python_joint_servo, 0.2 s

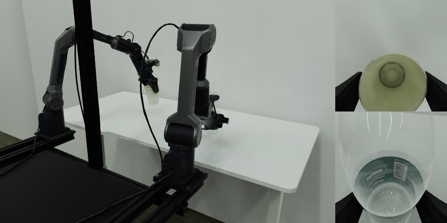R joints 12 102 -20 0 -44 0, 351 -228 72, 82 18 -54, 21 -98 -1, 61. L joints -22 107 -82 -1 41 4, 433 136 146, 41 -19 -89, -42 -91 0, 75. Camera -630 -690 476, 78 54 -32, 57 -82 0
right.servo_j([0.208, 1.781, -0.345, -0.004, -0.768, 0.002])
right.gripper.move(0.061)
left.servo_j([-0.387, 1.860, -1.426, -0.009, 0.722, 0.062])
left.gripper.move(0.075)

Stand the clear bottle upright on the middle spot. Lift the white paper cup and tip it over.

right.servo_j([0.211, 1.779, -0.345, 0.006, -0.786, -0.009])
right.gripper.move(0.056)
left.servo_j([-0.387, 1.857, -1.427, -0.011, 0.726, 0.065])
left.gripper.move(0.073)
